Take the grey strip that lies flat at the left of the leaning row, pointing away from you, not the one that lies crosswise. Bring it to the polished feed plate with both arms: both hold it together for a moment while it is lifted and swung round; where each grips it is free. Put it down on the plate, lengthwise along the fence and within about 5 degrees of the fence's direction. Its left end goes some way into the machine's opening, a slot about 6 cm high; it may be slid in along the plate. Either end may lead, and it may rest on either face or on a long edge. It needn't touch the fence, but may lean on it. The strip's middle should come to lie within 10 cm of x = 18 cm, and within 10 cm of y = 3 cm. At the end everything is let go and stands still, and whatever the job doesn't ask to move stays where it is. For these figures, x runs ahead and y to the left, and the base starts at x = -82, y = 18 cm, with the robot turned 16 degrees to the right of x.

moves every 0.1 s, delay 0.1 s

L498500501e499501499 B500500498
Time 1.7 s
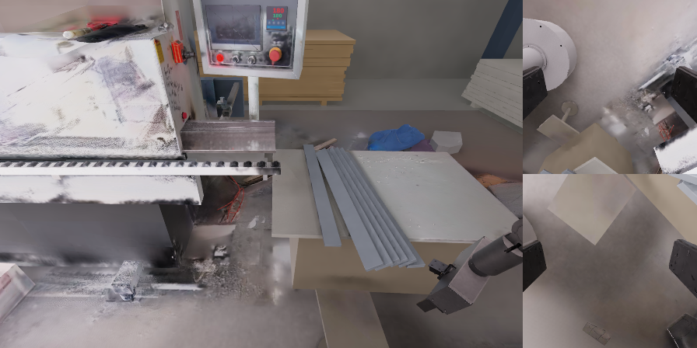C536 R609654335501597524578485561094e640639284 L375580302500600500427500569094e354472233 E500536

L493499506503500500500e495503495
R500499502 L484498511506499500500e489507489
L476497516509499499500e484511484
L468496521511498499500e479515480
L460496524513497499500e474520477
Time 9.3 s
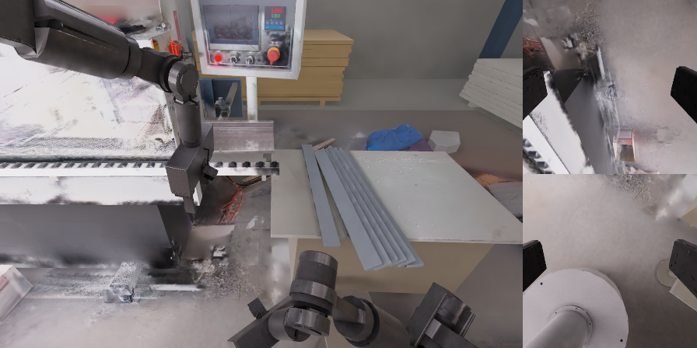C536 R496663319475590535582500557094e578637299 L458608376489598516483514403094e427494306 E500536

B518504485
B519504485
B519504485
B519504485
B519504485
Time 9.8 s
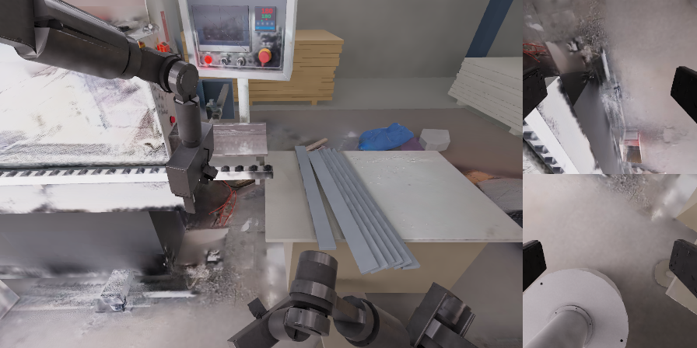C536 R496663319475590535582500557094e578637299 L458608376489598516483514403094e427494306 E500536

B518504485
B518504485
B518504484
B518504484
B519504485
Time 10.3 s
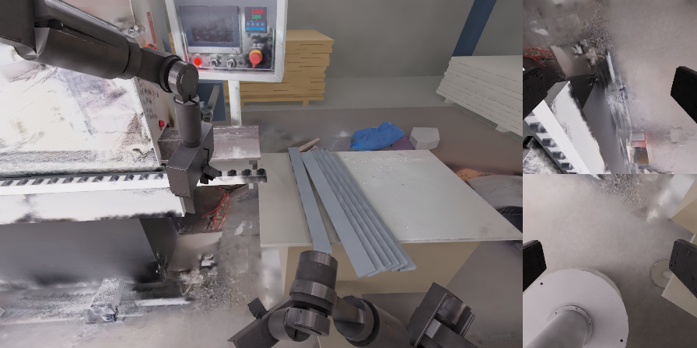C536 R496663319475590535582500557094e578637299 L458608376489598516483514403094e427494306 E500536

B519504485
B519504485
B518504485
B518504484
B518504484
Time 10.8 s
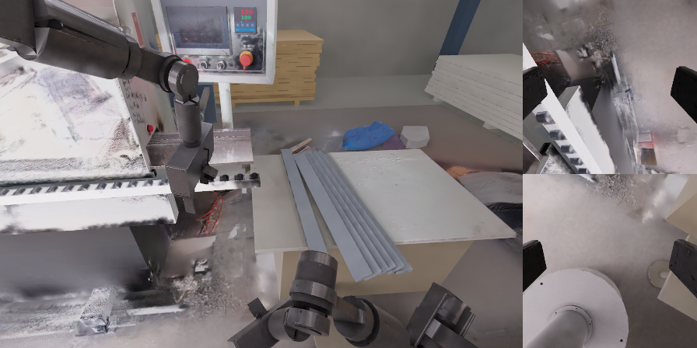C536 R496663319475590535582500557094e578637299 L458608376489598516483514403094e427494306 E500536

B518504484
B518504485
B518504485
B518504485
B519504485
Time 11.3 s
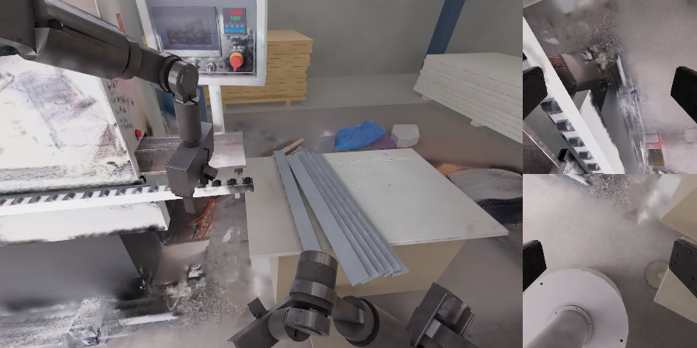C536 R496663319475590535582500557094e578637299 L458608376489598516483514403094e427494306 E500536

B519504484
B519504484
B518504484
B518504485
B518504485
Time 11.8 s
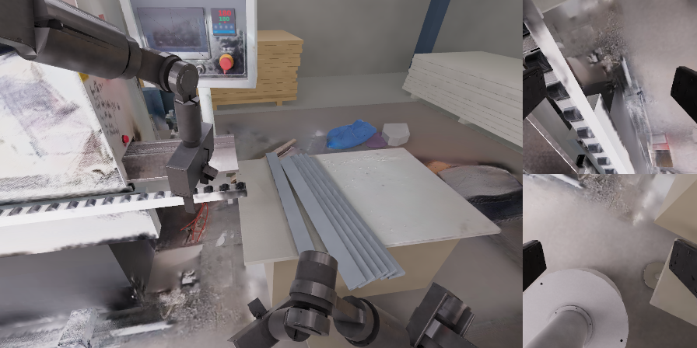C536 R496663319475590535582500557094e578637299 L458608376489598516483514403094e427494306 E500536

B518504485
B519503485
B519503484
B519503484
B518503484
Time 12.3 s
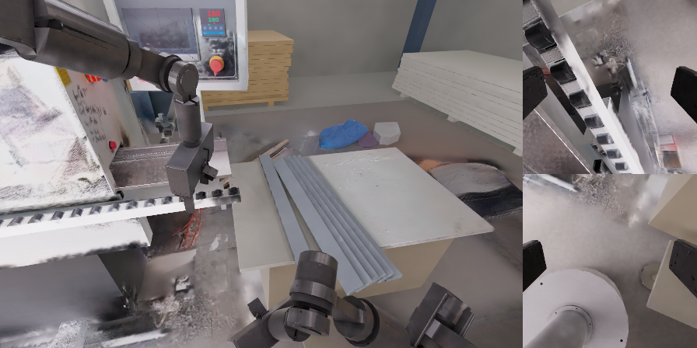C536 R496663319475590535582500557094e578637299 L458608376489598516483514403094e427494306 E500536

B518503485
B518502485
B519502485
B519502485
B519502484
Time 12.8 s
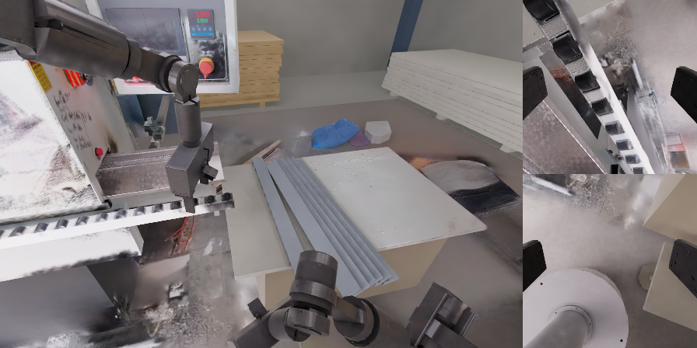C536 R496663319475590535582500557094e578637299 L458608376489598516483514403094e427494306 E500536

B519502484
B519502484
B519502485
B519502485
B519502485
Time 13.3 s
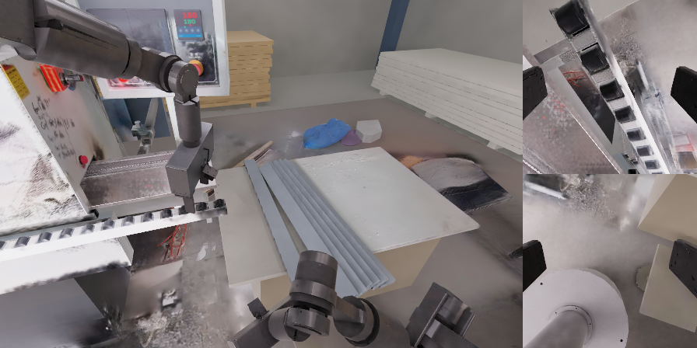C536 R496663319475590535582500557094e578637299 L458608376489598516483514403094e427494306 E500536

B519502485
B519502484
B518502485
B518502485
B518502485
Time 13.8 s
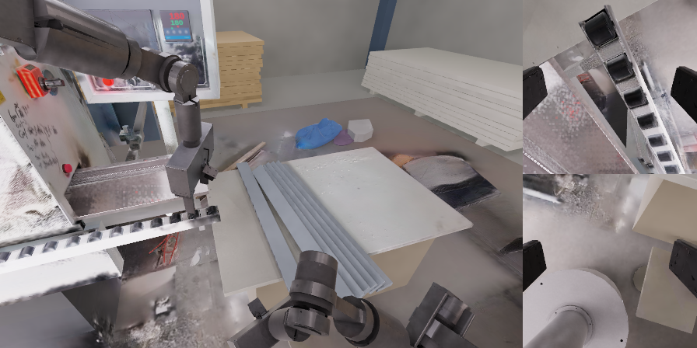C536 R496663319475590535582500557094e578637299 L458608376489598516483514403094e427494306 E500536

B519502484
B519502484
B519502484
B519502484
B519502485
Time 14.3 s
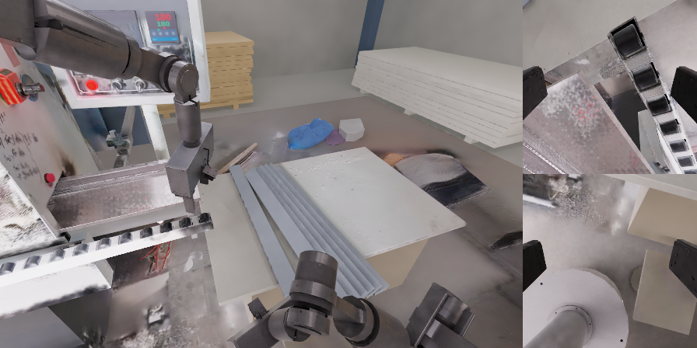C536 R496663319475590535582500557094e578637299 L458608376489598516483514403094e427494306 E500536

B519502485
B519502485
B519502485
B519502485
B519502485
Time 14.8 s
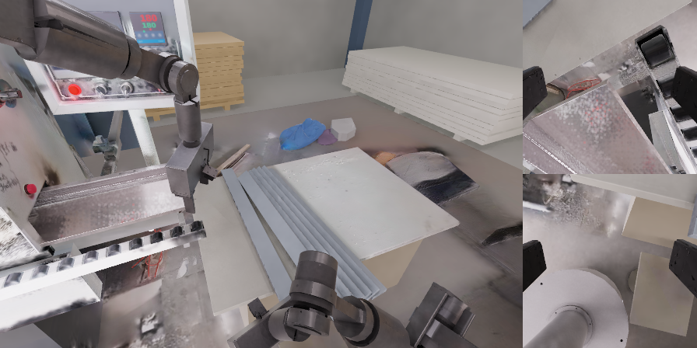C536 R496663319475590535582500557094e578637299 L458608376489598516483514403094e427494306 E500536

B519502485
B519502484
B519502484
B519502484
B519502485
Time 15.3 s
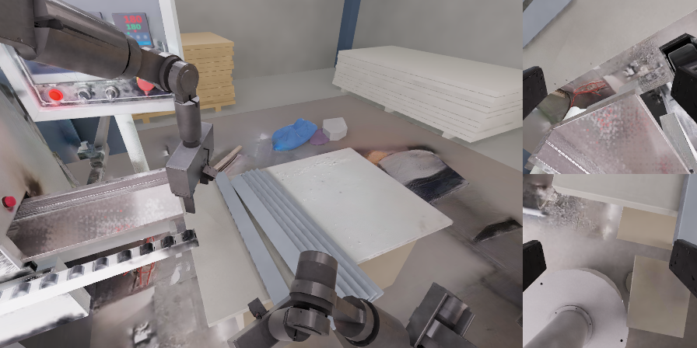C536 R496663319475590535582500557094e578637299 L458608376489598516483514403094e427494306 E500536

B519502485
B519502485
B518502485
B518502484
B518502484
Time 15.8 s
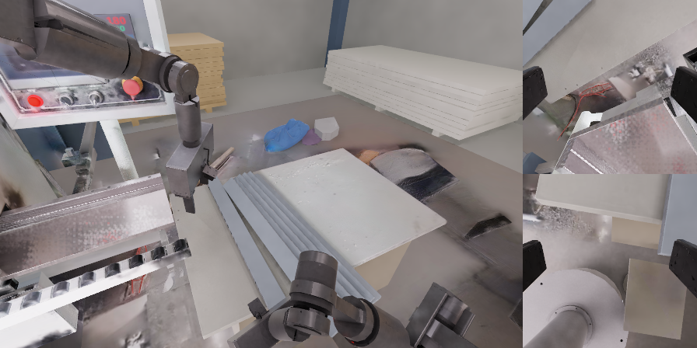C536 R496663319475590535582500557094e578637299 L458608376489598516483514403094e427494306 E500536

B519503485
B519503485
B519503485
B519502485
B519502484
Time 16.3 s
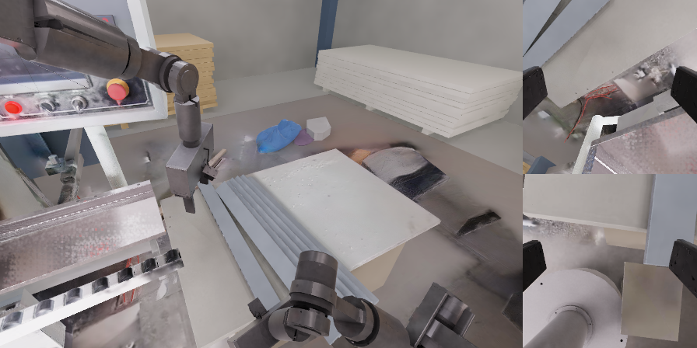C536 R496663319475590535582500557094e578637299 L458608376489598516483514403094e427494306 E500536

B519502484
B519502484
B519502485
B519502485
B519502485
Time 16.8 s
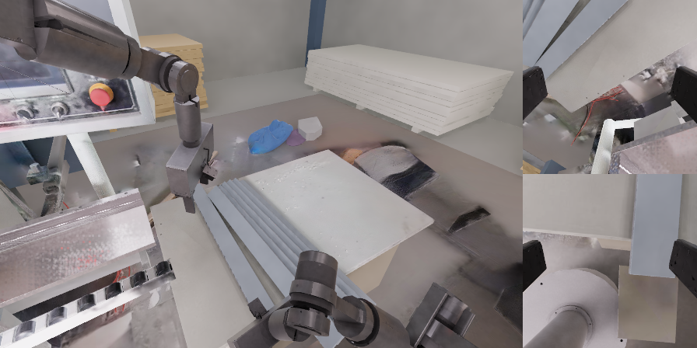C536 R496663319475590535582500557094e578637299 L458608376489598516483514403094e427494306 E500536

B519502485
B519503485
B519503485
B519503484
B519502484
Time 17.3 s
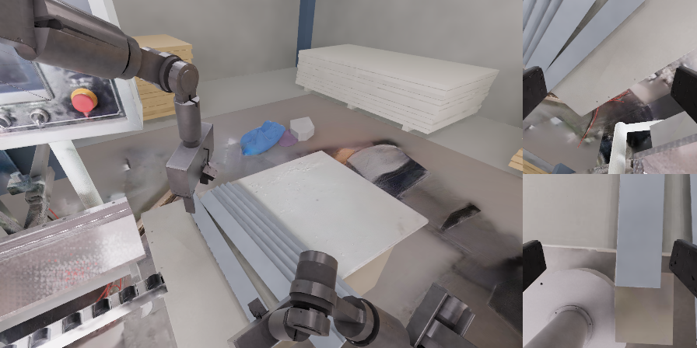C536 R496663319475590535582500557094e578637299 L458608376489598516483514403094e427494306 E500536

B519502484
B514501489
B509501493
hold
hold
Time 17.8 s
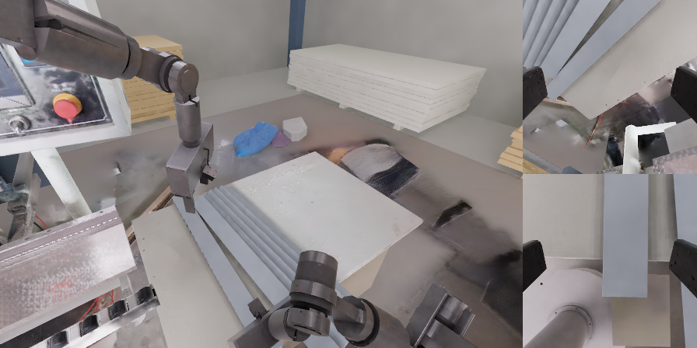C536 R496663319475590535582500557094e578637299 L458608376489598516483514403094e427494306 E500536

hold
hold
hold
L499508503500503501500e500505505
L499531509499511503500e500520518
L500559513497521506500e500540532
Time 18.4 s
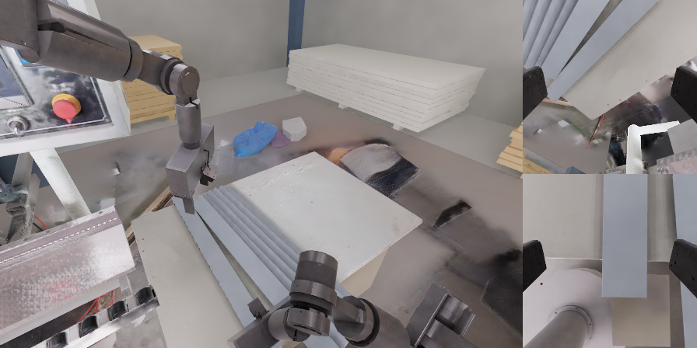C536 R496663319475590535582500557094e578637299 L457612377488598517478514403094e427497309 E500536

L502582512496528507500e500556540
L504596507495531506500e499567540
L508600501495533505500e499573535
L510593494495530503500e499570527
L510576488496524502500e499558518
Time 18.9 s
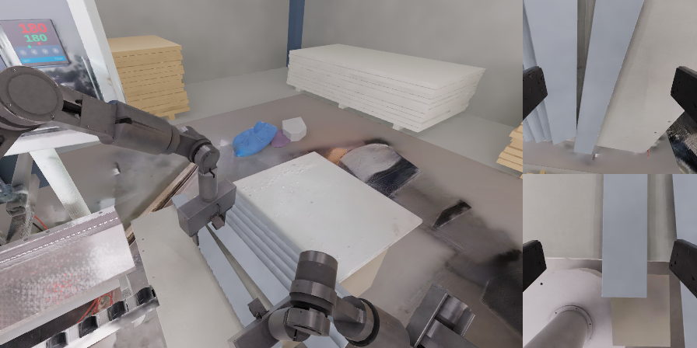C536 R496663319475590536582500557094e578637299 L459656382486598517429502429094e427526326 E500536

L507547491498514501500e500536509
L502518495499505500500e500514503
L500503499
hold
hold
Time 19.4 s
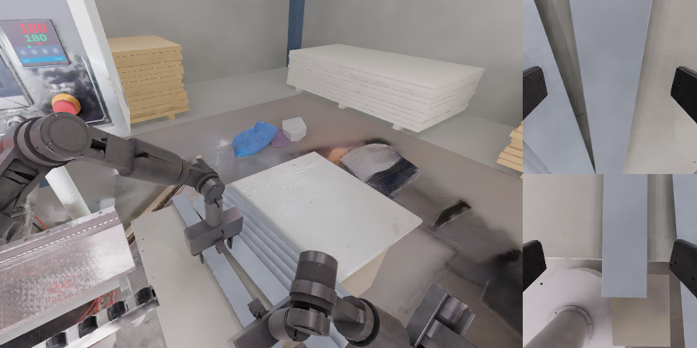C536 R496663319475590535582500557094e578637299 L462673379488598517417500444094e427541330 E500536

hold
R502506501500500501489 L500502500499500500476
R504511503500500501490 L500503500499499500476
R505513503 L500504500500499500492
R505513503 L500504500
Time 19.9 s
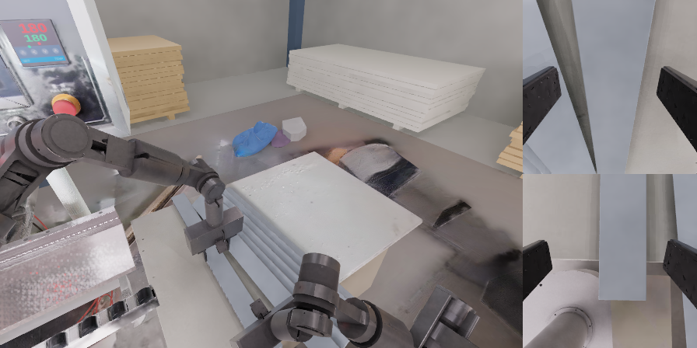C536 R497666319474590536582501557084e581638298 L462674380489598517417500444071e426542331 E500536

R505512503 L499504500
R503507502 L499502500
R503507502e504507492 L500502500
R503509502e505509489 L500503500e495507502
R503510501 L500503500e494507502
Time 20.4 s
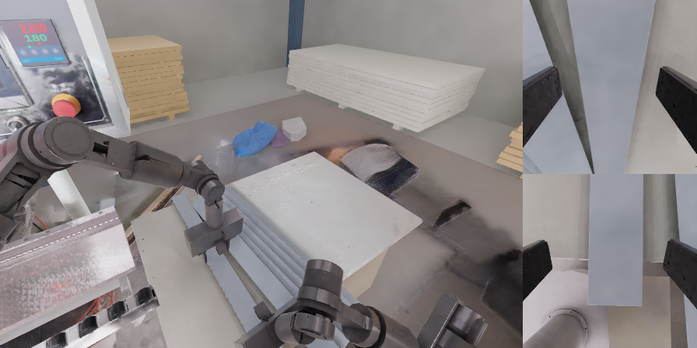C536 R499671321474590536582500558084e585641296 L462675380489598517418500443070e426543331 E500536

R502509502 L500503499
R502508502 L499503500500499500500
R502507501 L500503500
R502507501 L500502500
R502506501e503507490 L500501500
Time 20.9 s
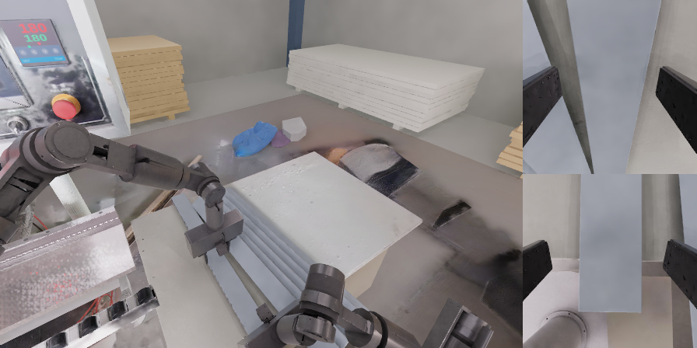C536 R500675322474590536582501557084e587643293 L462677380489598517418500443070e425545331 E500536

R501505500e501508489 L500503500
R500505500 L500505500
R500504500 L500505500e496508502
R500504500 L500505500e496508502
R500504500 L500504499
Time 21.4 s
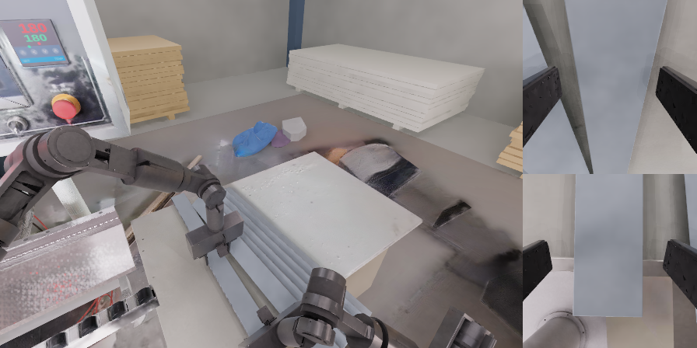C536 R500678322474590536582501557084e588645290 L462679380489598517418500443070e425547332 E500536

R500503500e501505492 L500503499
R500503500e500506491 L500503500
R500503499 L500503500
R500503500 L500503500
R500502500 L500502500
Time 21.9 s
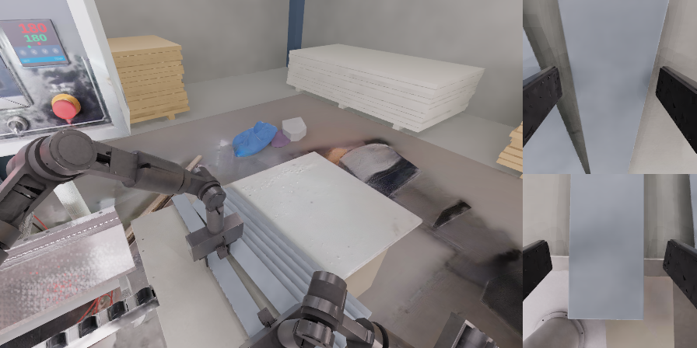C536 R501680322474590536582501557084e588647287 L462680380488598516418500443070e425549332 E500536

R500502500 L500502500
R500502500 L500502500e496506501
R500503500e501504493 L500503500e495506502
R500503500e500505492 L500503499
R500502499 L500502499
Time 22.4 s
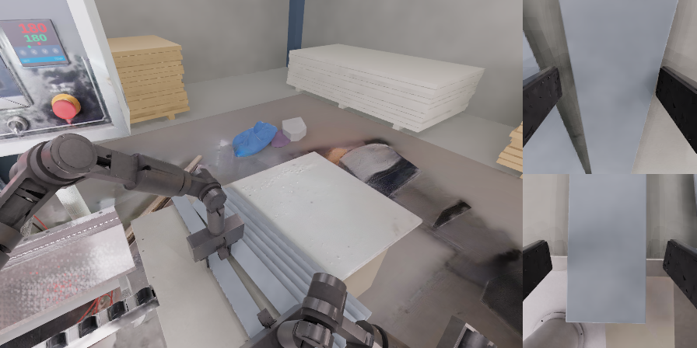C536 R501681322474590536582500557084e588648286 L463682380489598517418500443070e424551332 E500536

R500502500 L500502500
R500502500 L500503500
R500502500 L500502500
R500501500501500500460 L500501500500500500460
R500500501501500500460 L500500500500500500460
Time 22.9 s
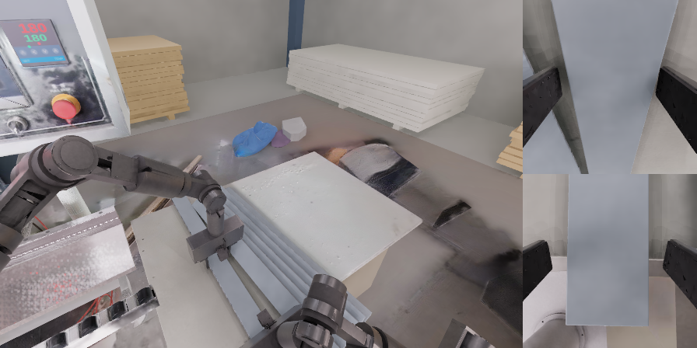C536 R500682322474590536582501557075e588648285 L462683379488598516418500443065e424552333 E500536

R500501500500500500460 L500500500500500500460
R500500500500500501460 L500500500500500500460
R500500500500500501460 L500500500500500500460
R500500500500500500460
hold
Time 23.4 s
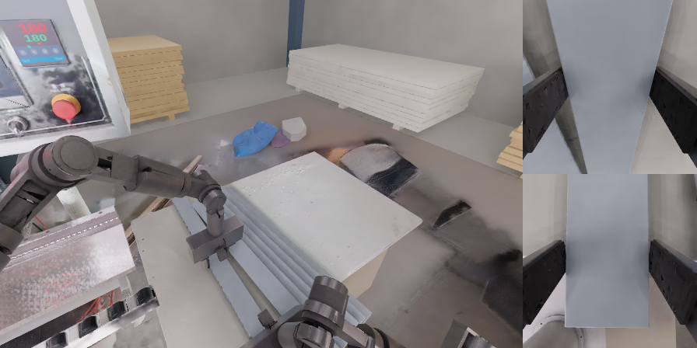C536 R501682322474589537582501557060e588648285 L462683379488598516418500443060e424551333 E500536

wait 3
R501494500 L500494499
R501488499 L501488499
R501486498 L501486499
R502486499 L501485500500499500490
R502487499500499500490 L501485500
R502486499 L501485500
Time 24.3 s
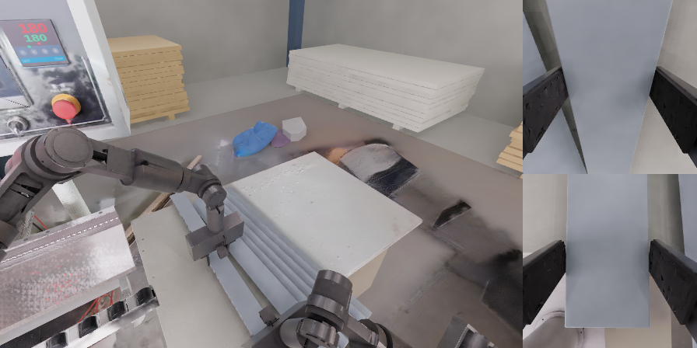C536 R502677322474589536582500558060e587647287 L462678379488598516418500442060e423547332 E500536

R502486500 L501486499
R501490500 L501489499
R503491500500499500490 L501489499500499500490
R506489500500498500490 L502487498500498500490
R507488500500498500490 L502486497501498501490
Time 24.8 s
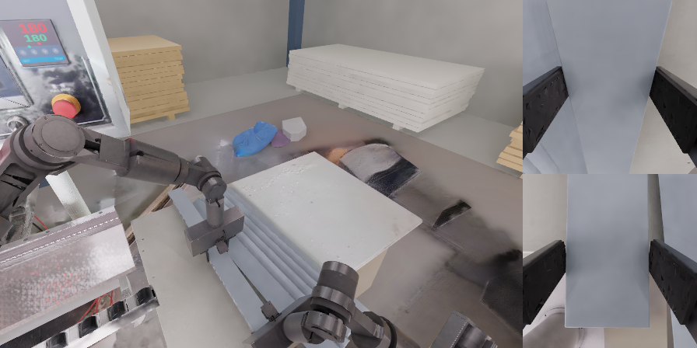C536 R503670321473589536581501558060e586645289 L463671378488598516419499441060e423542331 E500536

R507488500501497500490 L502486497501497501490
R507488500 L503486498e497493499
R507489500501497501490 L503485498501497500490e496493499
R507489500501497501490 L502486497501497500490
R505492501 L501490498
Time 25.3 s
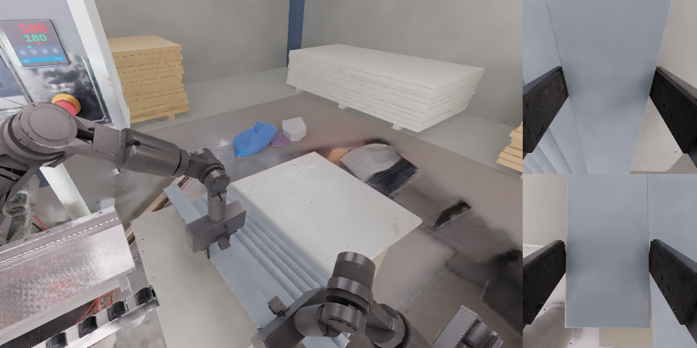C536 R507664321471589536578501562060e588644292 L464664376486598516422499438060e423537330 E500536

R506492501500498500490 L502490498501498501490
R508490500500497500490 L503488497501497501490
R509489501501497501490 L503486496501496501490
R509489501501497501490 L503486496501497501490
R509490501501497500490 L504487496501497500490e499494498
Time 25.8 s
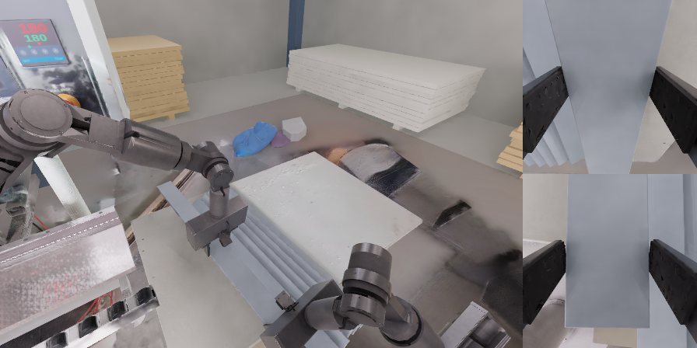C536 R510659321468588535575501566060e591642295 L465658374484597517425499434060e425532328 E500536

R509490501500497500490 L504487496500497500490e499495498
R509489501500496501490 L503487496500496501490
R507492501 L502490497501497501490
R507493501501498500490 L503490497501497500490
R509491500501498500490 L504488496501497500490
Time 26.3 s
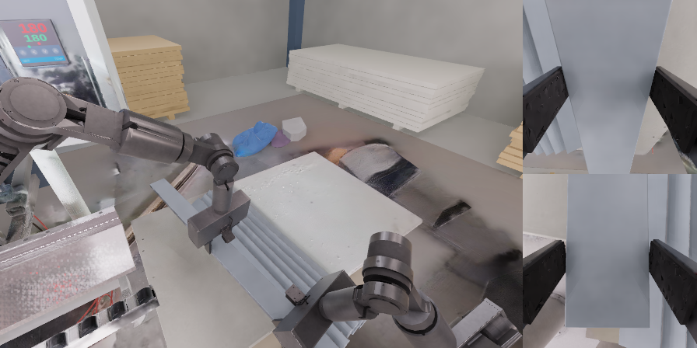C536 R515654322465587534572501570060e595640297 L467652372482597517428499430060e426529327 E500536

R509490500501497500490 L504487496501497501490
R509489501500497501490 L504487496501496501490e499496498
R510489501500496501490 L504486495501496500490e498496499
R510490500501497500490 L503487495500496500490
R509490500501497500490 L504487496500497500490
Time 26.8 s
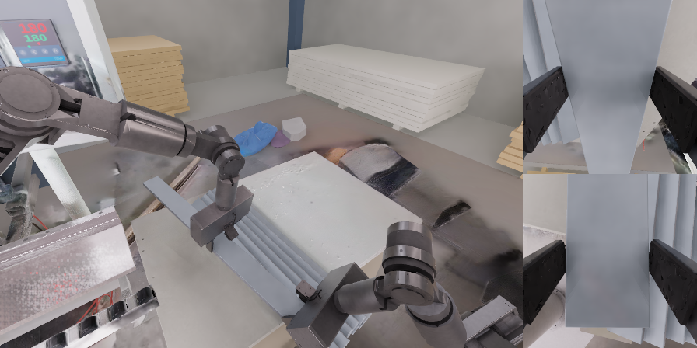C536 R520649322463587533568501574060e598639300 L469645369480597517432499426060e427525325 E500536

R506493501 L503491497
R507493501500497500490 L503491497501497501490
R509491500500497501490 L504489495501496501490
R510490501501497501490e504500500 L505487494501496500490
R510490501501497501490e503499500 L505487494501496500490e500497499
